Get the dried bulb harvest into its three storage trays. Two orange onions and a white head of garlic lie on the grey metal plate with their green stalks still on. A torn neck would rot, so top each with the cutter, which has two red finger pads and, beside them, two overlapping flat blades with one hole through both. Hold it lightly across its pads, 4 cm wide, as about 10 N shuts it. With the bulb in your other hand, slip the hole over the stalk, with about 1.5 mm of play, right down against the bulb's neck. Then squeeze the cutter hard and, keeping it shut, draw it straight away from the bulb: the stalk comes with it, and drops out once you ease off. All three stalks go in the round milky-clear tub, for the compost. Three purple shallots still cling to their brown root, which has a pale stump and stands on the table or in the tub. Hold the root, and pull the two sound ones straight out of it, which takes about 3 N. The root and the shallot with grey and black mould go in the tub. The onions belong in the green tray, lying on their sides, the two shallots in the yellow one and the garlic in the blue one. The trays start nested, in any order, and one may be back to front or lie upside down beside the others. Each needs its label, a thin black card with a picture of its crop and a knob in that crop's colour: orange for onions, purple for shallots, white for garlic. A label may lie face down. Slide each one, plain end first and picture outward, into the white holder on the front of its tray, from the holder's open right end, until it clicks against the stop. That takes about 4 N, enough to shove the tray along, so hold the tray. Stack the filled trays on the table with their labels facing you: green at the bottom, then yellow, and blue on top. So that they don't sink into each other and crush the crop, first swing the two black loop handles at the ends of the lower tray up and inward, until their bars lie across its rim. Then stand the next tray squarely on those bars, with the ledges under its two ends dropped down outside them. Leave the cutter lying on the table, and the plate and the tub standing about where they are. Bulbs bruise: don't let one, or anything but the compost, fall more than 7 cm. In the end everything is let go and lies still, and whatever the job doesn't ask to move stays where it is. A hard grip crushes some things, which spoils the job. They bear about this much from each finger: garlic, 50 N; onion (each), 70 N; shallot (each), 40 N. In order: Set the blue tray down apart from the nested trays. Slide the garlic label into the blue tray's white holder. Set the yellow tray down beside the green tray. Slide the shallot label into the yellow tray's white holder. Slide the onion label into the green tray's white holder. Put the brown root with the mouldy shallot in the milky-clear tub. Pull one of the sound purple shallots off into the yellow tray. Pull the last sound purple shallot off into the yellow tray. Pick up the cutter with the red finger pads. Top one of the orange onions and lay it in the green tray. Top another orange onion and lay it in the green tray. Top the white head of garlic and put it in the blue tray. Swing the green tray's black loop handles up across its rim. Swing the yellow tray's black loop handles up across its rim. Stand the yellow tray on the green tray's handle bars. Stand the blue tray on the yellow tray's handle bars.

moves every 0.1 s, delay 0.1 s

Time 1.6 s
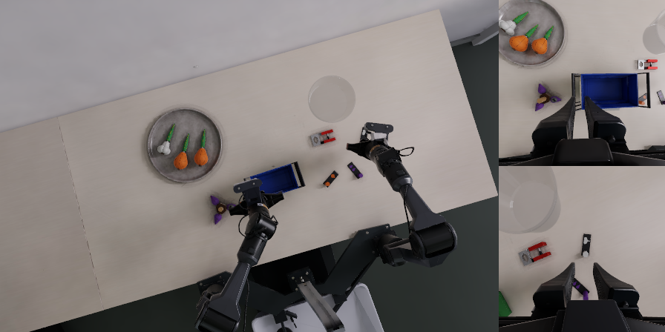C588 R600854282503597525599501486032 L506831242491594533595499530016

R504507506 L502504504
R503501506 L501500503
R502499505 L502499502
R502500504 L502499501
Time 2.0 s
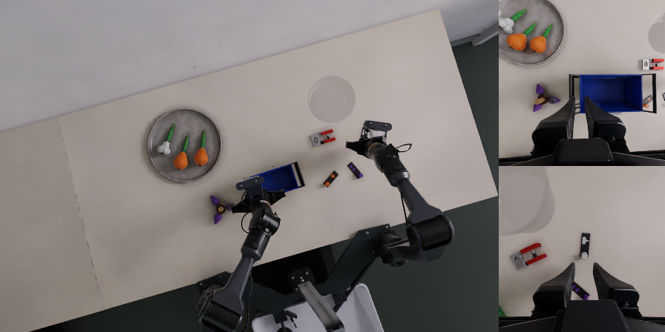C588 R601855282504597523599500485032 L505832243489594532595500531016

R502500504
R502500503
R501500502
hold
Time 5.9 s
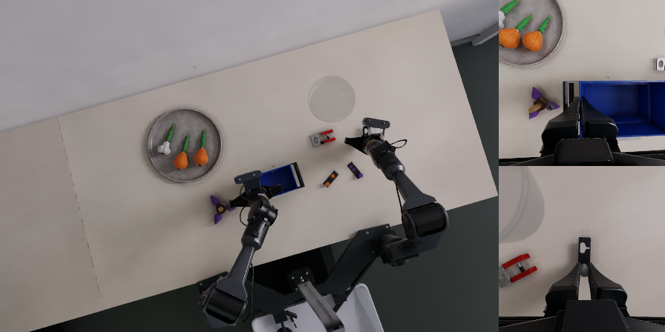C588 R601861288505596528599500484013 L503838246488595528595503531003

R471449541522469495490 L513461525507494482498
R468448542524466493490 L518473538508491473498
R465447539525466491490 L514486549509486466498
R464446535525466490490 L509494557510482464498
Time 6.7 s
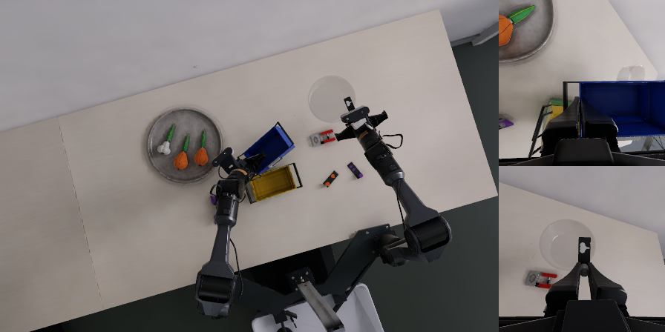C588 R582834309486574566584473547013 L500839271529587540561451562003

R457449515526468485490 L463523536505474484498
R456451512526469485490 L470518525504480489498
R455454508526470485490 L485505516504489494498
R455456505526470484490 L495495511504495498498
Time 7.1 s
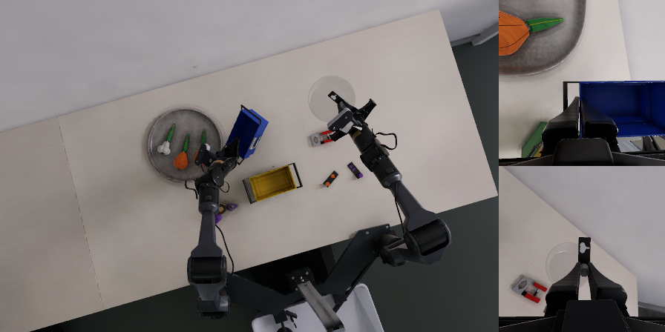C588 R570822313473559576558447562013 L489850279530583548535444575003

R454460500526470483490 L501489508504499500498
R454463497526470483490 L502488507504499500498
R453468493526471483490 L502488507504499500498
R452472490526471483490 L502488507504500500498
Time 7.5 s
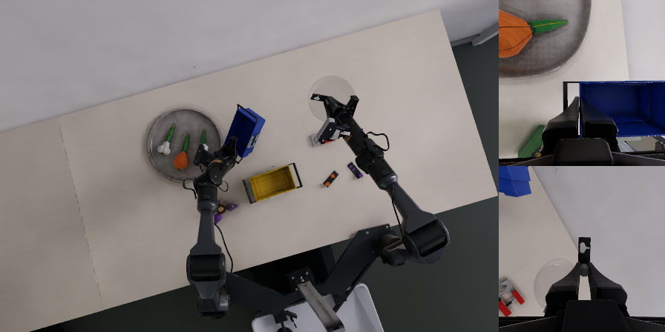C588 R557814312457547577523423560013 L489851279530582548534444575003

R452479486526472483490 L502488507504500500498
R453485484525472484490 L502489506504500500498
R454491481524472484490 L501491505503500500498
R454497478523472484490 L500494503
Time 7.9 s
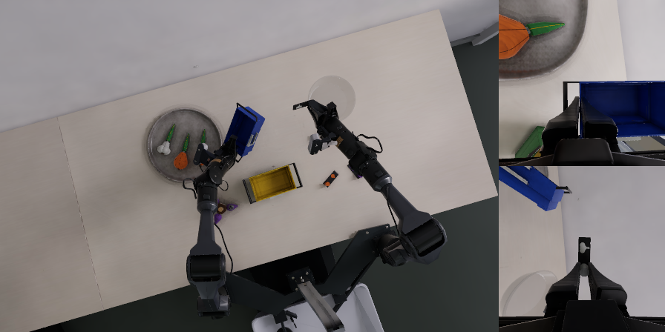C588 R543810307441537572490409539013 L489849280530581550533442574003

R454503473523471483490 L501496501
R455508469523470483490
R458513471521473486490
R461518473519475487490
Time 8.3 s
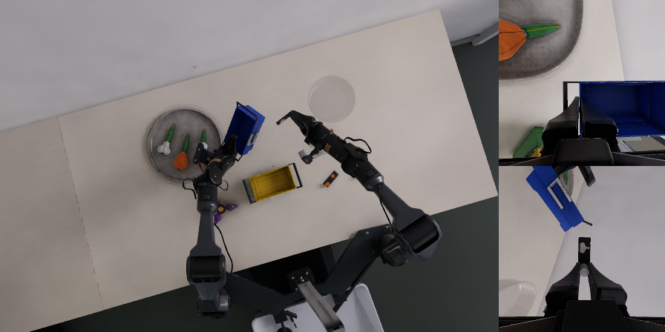C588 R530813299427535559463407509013 L489848281530581551533441574003

R466517487512483492490
R469514499507489495490
R475505507504495499490
R480498508503498501490
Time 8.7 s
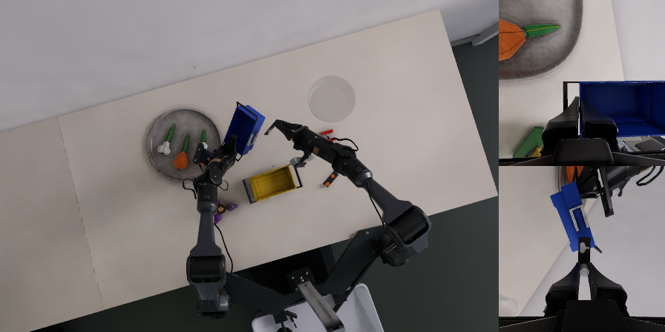C588 R521821296422537550455411495013 L489848281530581551533441574003

R486494504502499502490
R491493502
R494493502
R495493502
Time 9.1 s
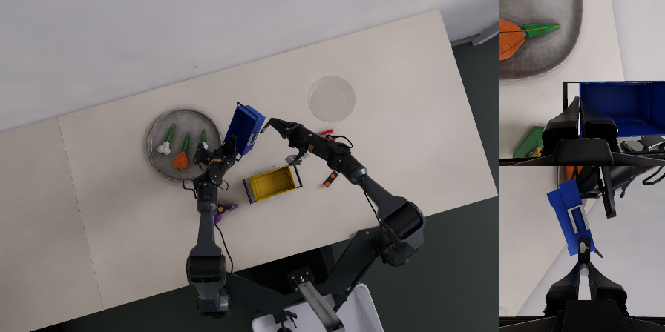C588 R518821297421536550455411493013 L489848281530581551534441573003

R495493501
R496495501
R498497500
hold
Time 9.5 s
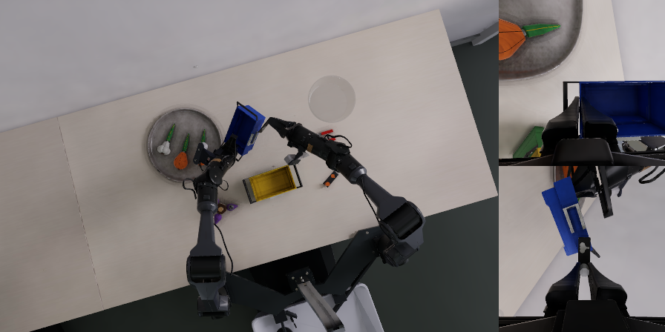C588 R517820297421535550456410493013 L489848281530581551534441573003

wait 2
R498501501
R496502502
R493504503501501501490
R491507504
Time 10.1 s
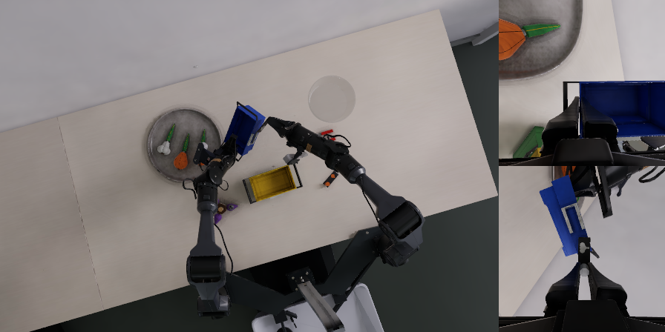C588 R516820298420534550457410493013 L489848281530581551534441573003

R492507504
R493505503500501501490
R495504500
R497503498
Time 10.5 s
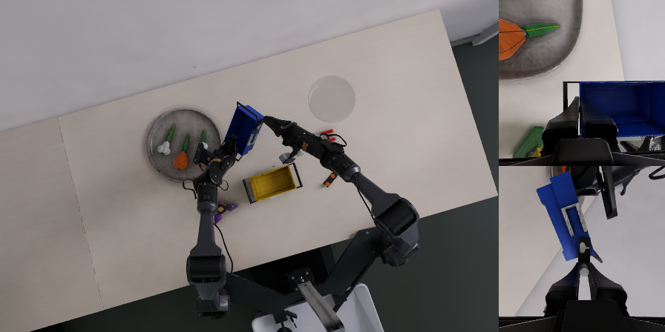C588 R514822299421533551457410492013 L489848281530581551533441574003

R497505495
R496508492
R496509491
R497510491
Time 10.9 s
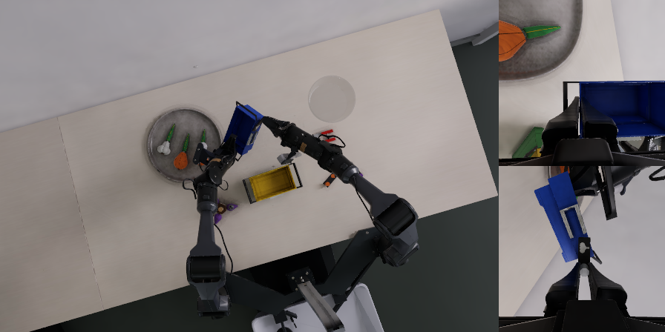C588 R512822298421532552458410492013 L488848281530580551533441574003

R498509493
R499508495
R502509498
R505511500499499499490
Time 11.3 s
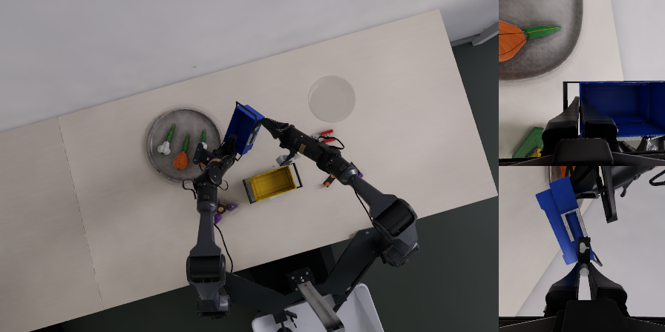C588 R512823297421532552458410492013 L488848281530580551533441574003

R506513501500498498490
R507514502500497498490
R507513502
R506513501
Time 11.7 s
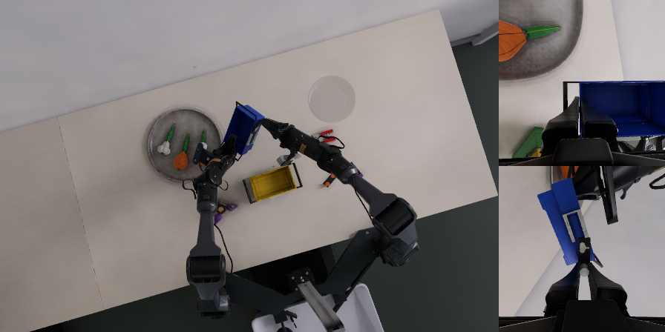C588 R512824297420532551458410489013 L488848281530580551533441574003

R505511501
R505511501
R504509500499499497490
R503508499501498495490
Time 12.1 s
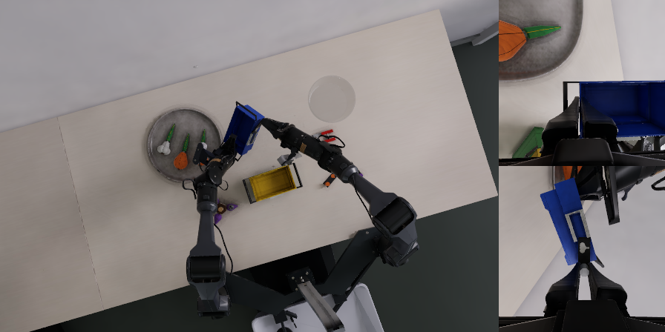C588 R512824297420532550458410489013 L488848281530581551533441574003

R500505498505496491490
R497501497509494488490
R495498497511493487490
R495497498512493486490
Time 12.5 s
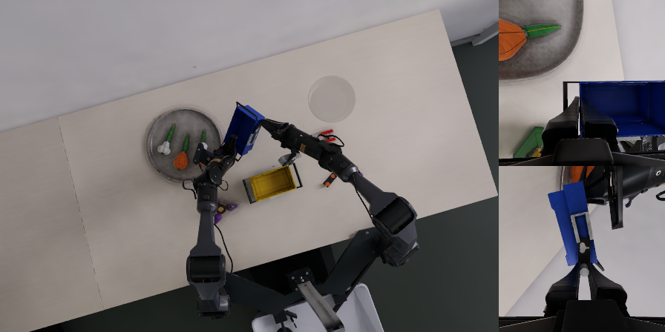C588 R512824297419535547451416479013 L489848281530581551533441574003

R497498498510495488490
R498499499508496490490
R500500499505498494490
R501501500503500496490
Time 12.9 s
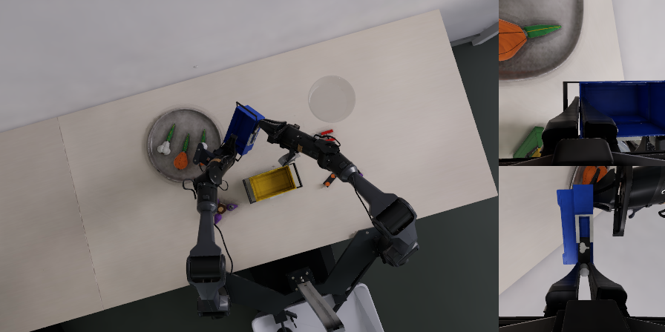C588 R510823296420538546445423468013 L489848281530581551533441574003

R501502500501500497490
R500502499500499496490
R498503497499497495490
R496504495498496495490
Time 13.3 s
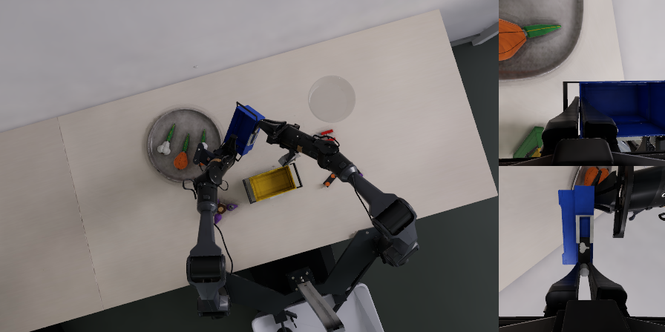C588 R510823296420540544443425467013 L489848281530581551533441574003

R495506492498497496490
R494508490498498498490 L498500501
R493508490 L498500501
R494508491 L498499501
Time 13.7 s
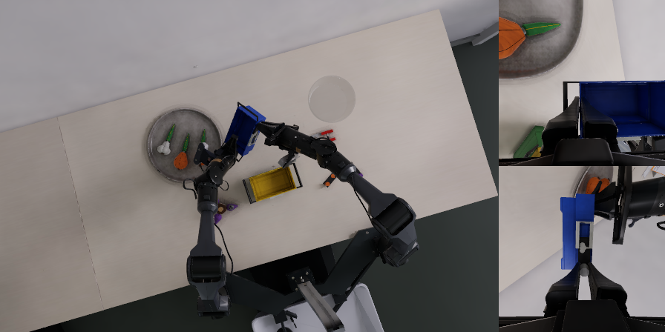C588 R509825294420543542442426466013 L489848280530581551534441574003

R496507493 L498500501
R497505494
R494510489499497498490 L500493505502498500498
R491515482499495497490 L501487509504497499498
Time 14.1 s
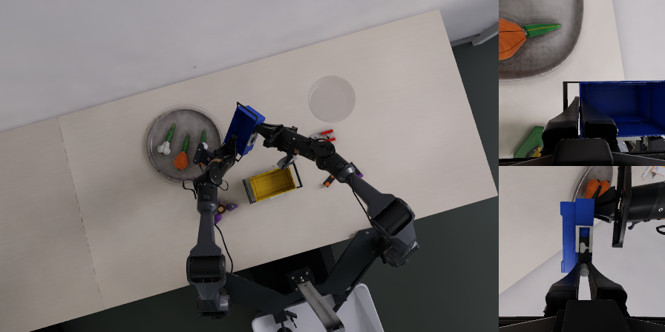C588 R508826293420543541442426466013 L489848281530581551533441574003

R489519477499493496490 L502482512506496499498
R487522472498492496490 L502478514507496498498
R485526467498491496490 L503473516509495498498
R483530462497490495490 L503469518510495498498
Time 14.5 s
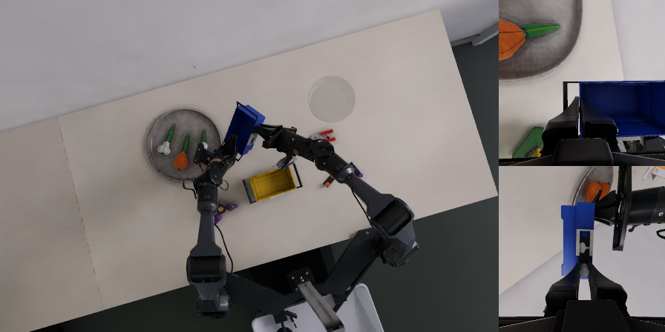C588 R507826292420544541442426465013 L489848281530580551534441573003

R485530465496491496490 L503470518509495497498
R488526471495493498490 L503472516508495497498
R491520478496495498490 L502479512506496498498
R493515483497496498490 L501485508504497498498
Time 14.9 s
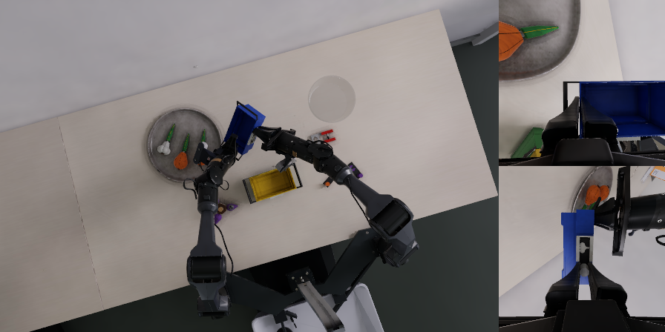C588 R507827291420544541442426465013 L489847281529580552533440573003

R494512486498496498490 L501489506503498499498
R495512487498497498490 L501489506503498499498
R496510489498498499490 L501492504502499499498
R497508492 L501495503
R498506493499499499490 L500496501501499500498
R499505495 L500498500500499500498
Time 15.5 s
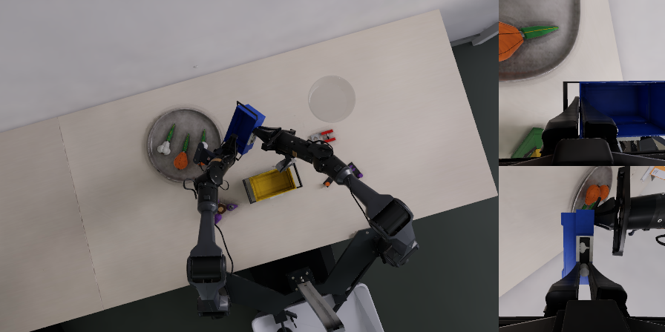C588 R507827291420544541442426465013 L489847281530580552534440573003

R500503497 L500500499499499499498
R501501499499500500490 L500502498498500500498
R501500500 L500503497
L499502498
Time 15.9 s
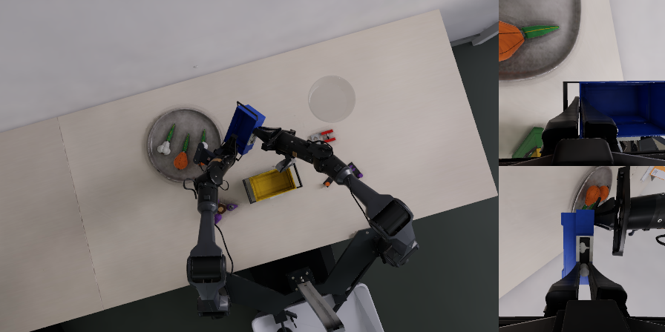C588 R507828290420544540442426466013 L489847281530580551534441573003

L499502498
L499502498
L499502498
L499502498
L500502498
L500502499
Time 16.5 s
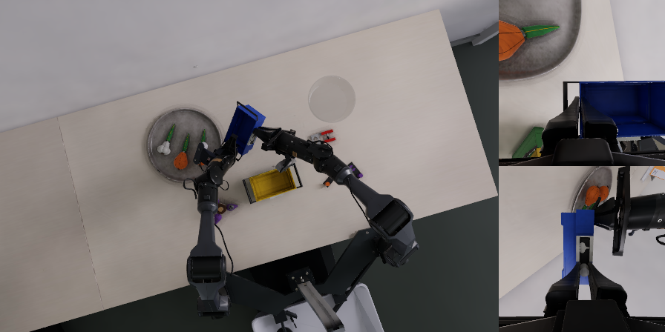C588 R507828290420544540442426466013 L489848281530581551534441573003

L499502499
L499502499
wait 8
R500500500501501500514
R500500500501501500514
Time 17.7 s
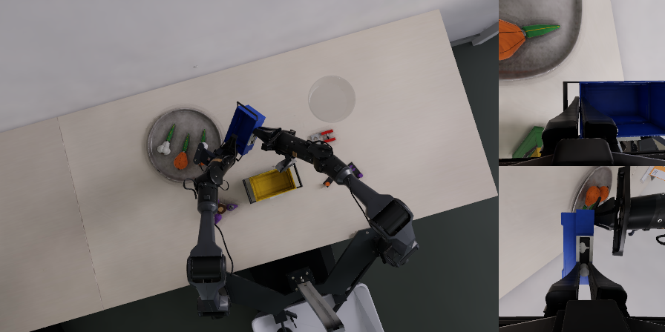C588 R507828290420544540442426466015 L489848281530581551534441574003

R501499501500501500510
hold
hold
hold
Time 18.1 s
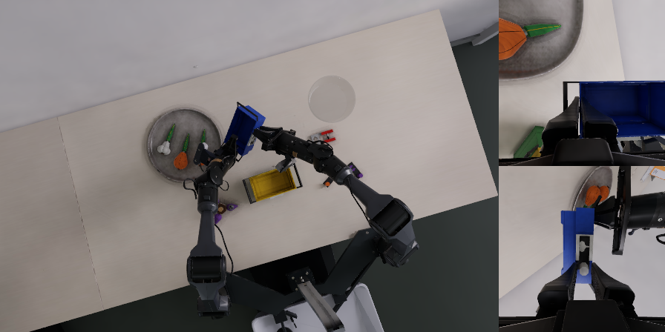C588 R507828290420544540442426466025 L489848280530581551534441574003

hold
hold
R505498498
R508496496
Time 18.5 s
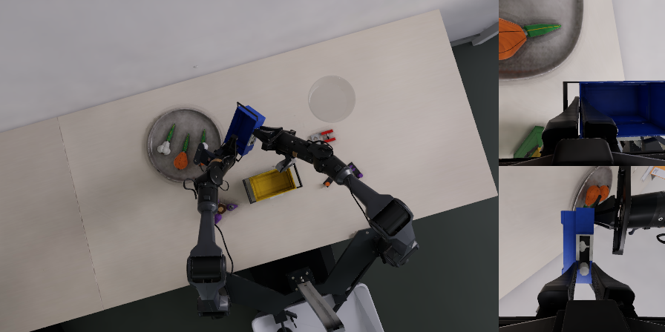C588 R507828290420544541442426467025 L489848280530581551534441574003

R518490491
R526484487
R528483487 L491495500502501503498
R525484490 L481491500504503506498
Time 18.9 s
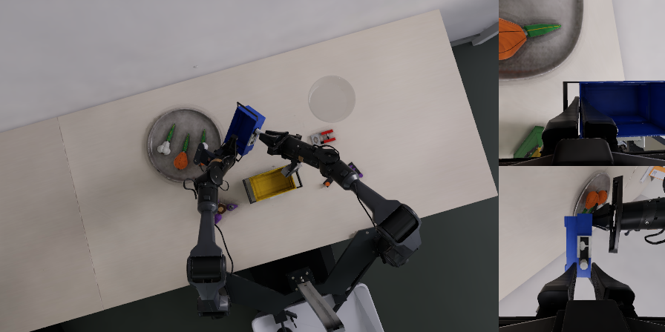C588 R514825286421545541441426468025 L489848280530581551534442574003

R521491500499504501507 L459486496506506512498
R520496510496508501507 L439480492508508518498
R530502522490519503500 L427481484508510522498
R542506532485528504500 L424483478507512525498
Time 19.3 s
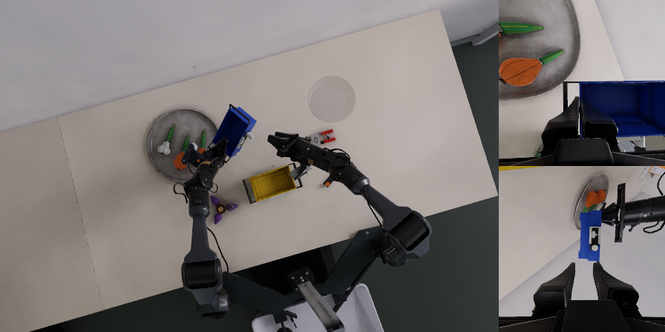C588 R520822287423546545440424474032 L473843279521581555549443566003

R552511534482534505500 L426489471504513525498
R557513533481536506500 L428493467501513526498
R560515527480537506500 L431498460498513525498
R561516522480537507500 L434501455496514524498
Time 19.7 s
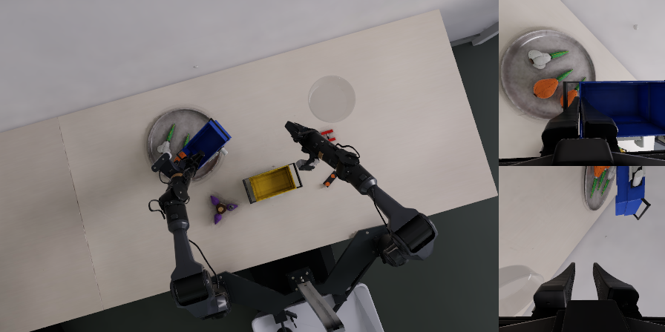C588 R537827297442553561441420514032 L448840269506583556571457556003

R561518514480536507500 L440507449493514523498
R561520509480536507500 L444511445491515521498
R560522502480536507500 L451517440488515519498
R560523497479536507500 L455520437486515517498
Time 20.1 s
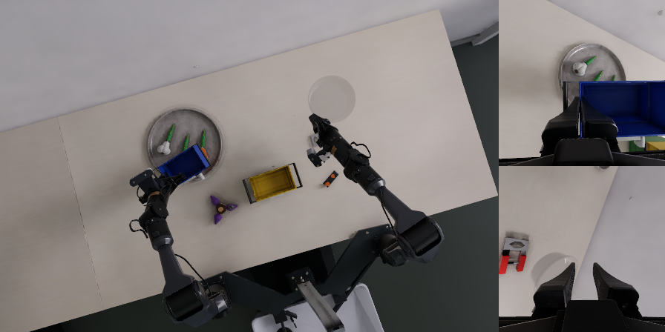C588 R557833300465565567460425552032 L428843251494587548587481545003

R558523489479536507500 L464525435485515514498
R556523484479535507500 L471528435485516511498
R553524477478535508500 L481531448487513507498
R551524473478535508500 L489532461490510504498
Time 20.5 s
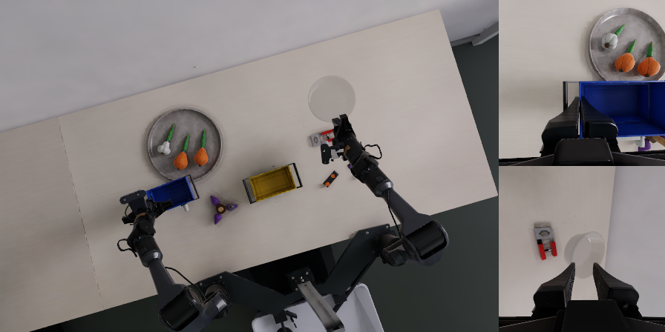C588 R575840295486579560491438578032 L418851231490593535595499531003

R546523466478535508500 L495528479495505502498
R542522462478535507500 L498526490497502501498
R537521456477535507500 L500519495
R533519453477534507500 L500513497
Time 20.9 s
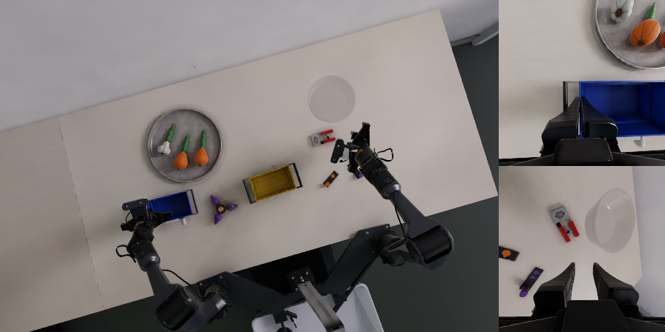C588 R589848283500591542528460587032 L416858226489594532597503526003

R527517449476534507500 L501509498
R523515446476533508500 L501507497
R516513447477531507500 L502506497499499498514
R511513449478529507500 L502506497499499498507
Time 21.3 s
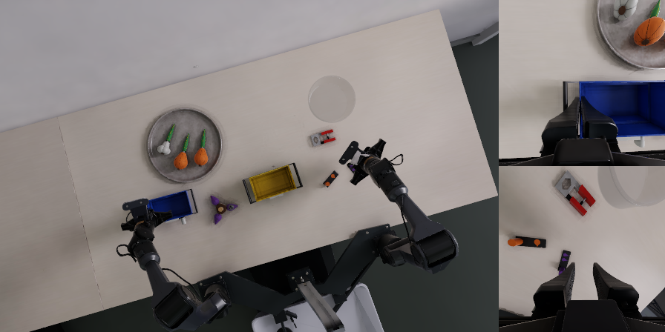C588 R597852266504599516561485578032 L416858226488594532596503526006

R506512464484520505500 L502506497
R503512477490513503500 L502506497
R502508489495506502500 L502503496
R502505495497503501500 L503499495
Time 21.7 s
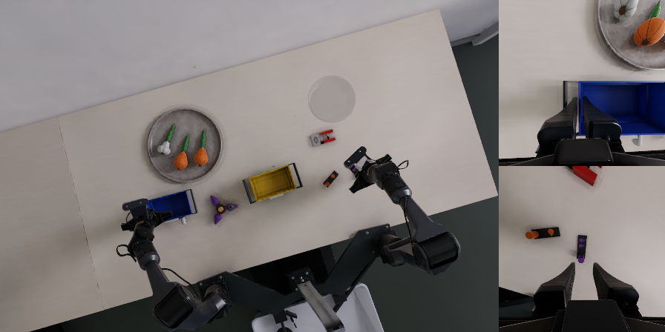C588 R598855257501600502575498567032 L416859226489594532596502527009

R502503498 L504487492500500499506
R501503499 L505476489500500499506
R501503499 L511464495
R501503499 L516459501500501500500
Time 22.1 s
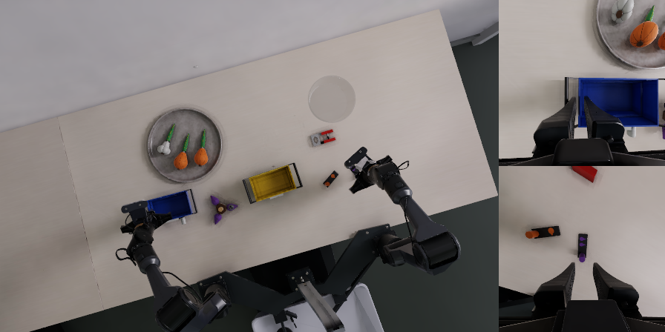C588 R598855257501600501575498566032 L417853224490594533596501528014

R501503499 L529459520501502500500
R501502499 L542462537502503500500
L556468545
L563472545502501499500
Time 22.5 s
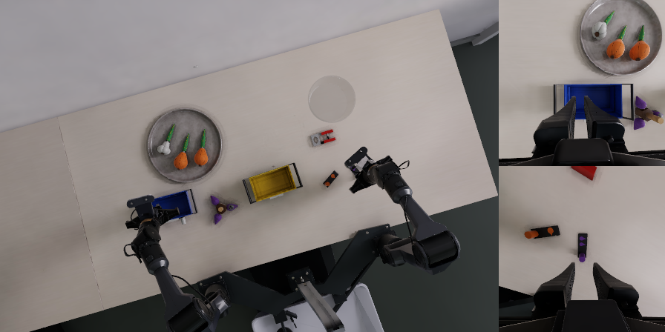C588 R598856257501600500576499565032 L429841234491593535597500525014

L569476539502499498500
L571479534
L575483526501498498500
L577486520
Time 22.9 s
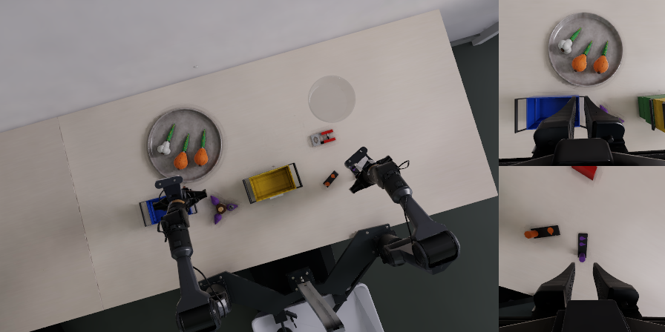C588 R598856257501600500576499565032 L453836247493593535597498525014

L579492511499498499500
L580495505499497499500
L579500496498496500500
L578505490498496501500
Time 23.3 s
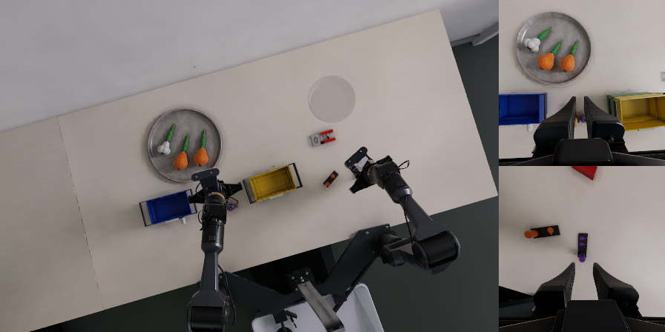C588 R598856257501600500576499565032 L481834249494594534596497527014

L570511483498496502500
L563514480498496503500
L542515486499497503500
L524514492500498502500
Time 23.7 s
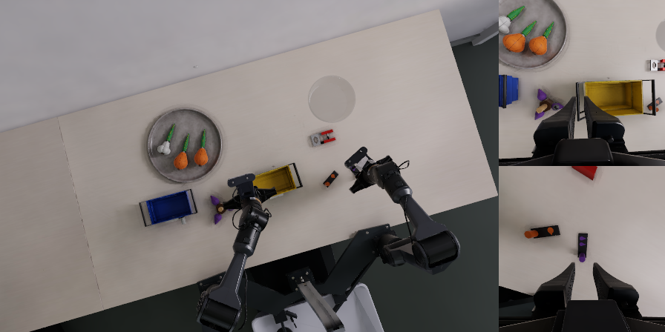C588 R598856257501600500576499565032 L504839243491594532596499530014

L509508498
L502504501
hold
hold
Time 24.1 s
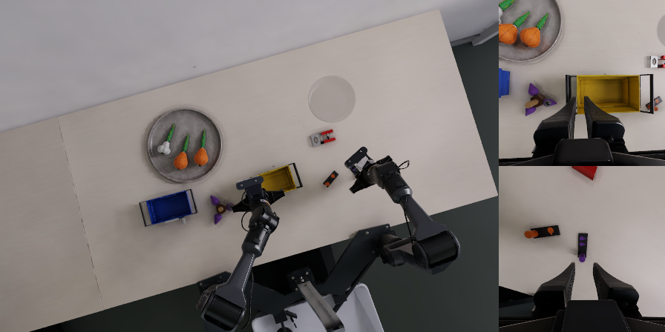C588 R598856257501600500576499565032 L506840243490594532595499531014

hold
L497500499500500502500
L495498498
L495498497500499502500
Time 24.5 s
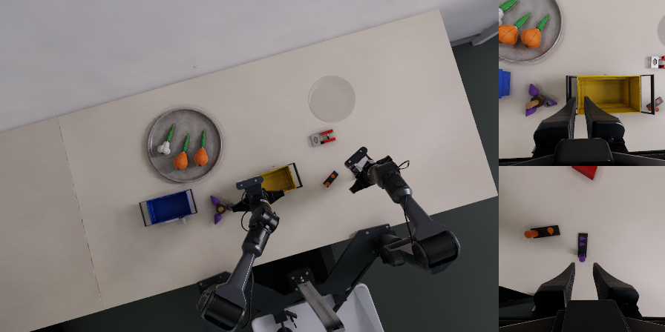C588 R599856257501600500576499565032 L505840243490594532595500531014

L495498497
L496498497
L497497497
L498497498
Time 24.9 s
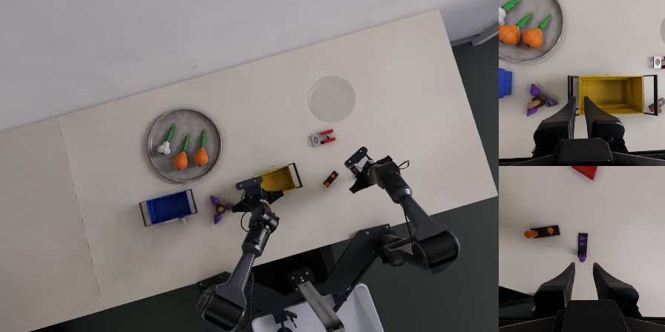C588 R599856257501600500576499565032 L505841243488594532595501532014

L498497498
L498496498
L499497498
L499497499
hold
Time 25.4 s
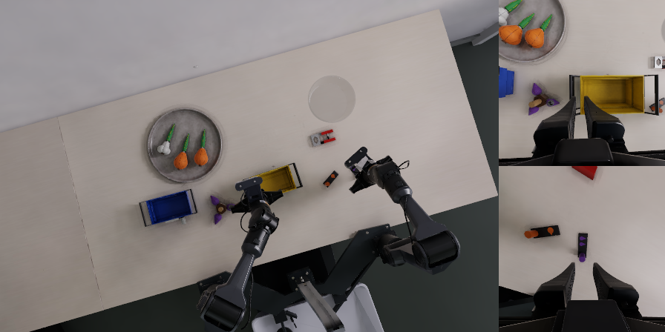C588 R599856257501600500576499565032 L504840242488594532595502532014

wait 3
R500503499 L500505502
R499507499500501500500 L500509504
R499514498 L500518507500501499500
R498520499501502500500 L500526510
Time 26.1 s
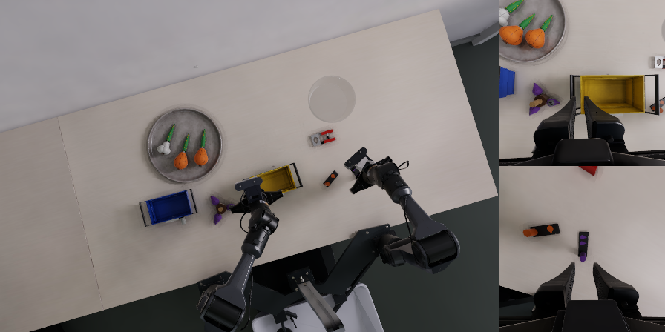C588 R599858256501600499576500565032 L504841243488594532595501531014

R497523500 L499529510
R497523501 L497528510
R497520502 L497520508
R497517503 L498515507
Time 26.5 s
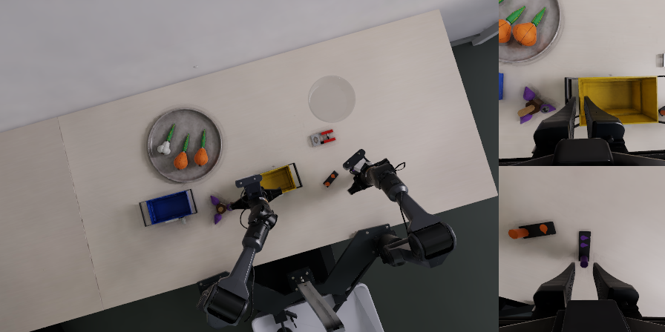C588 R599866255501600498577500564032 L504849245489594532595501530014

R497512503 L498509505
R497507503 L498507503
R498503502 L498506502500500500493
R498501502 L498505502500500500493
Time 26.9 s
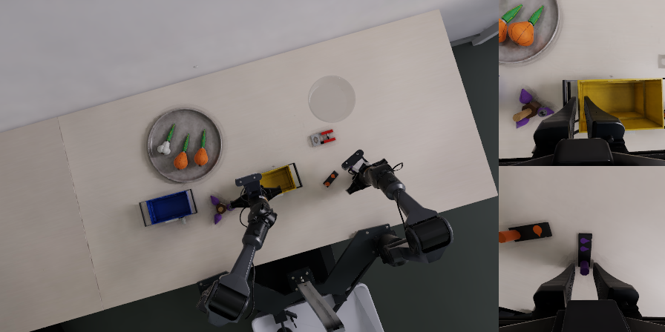C588 R599869255501600499577500564032 L504850245489594532595501530009

R498501502 L498505502
R498501502 L499505502
R498500502 L499504502
R498500501 L499503501
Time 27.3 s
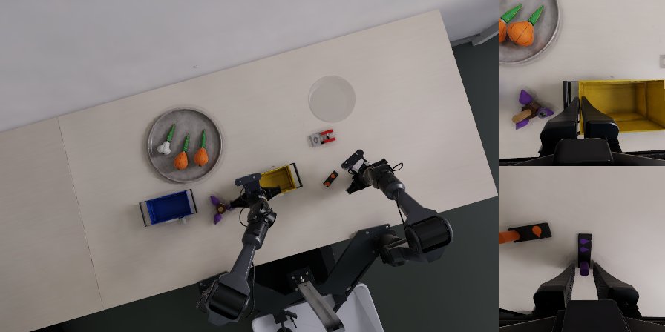C588 R599869255501600499577500564032 L504851246489594532595501530005

L500501500500499500495
L500500500500500500495
hold
hold
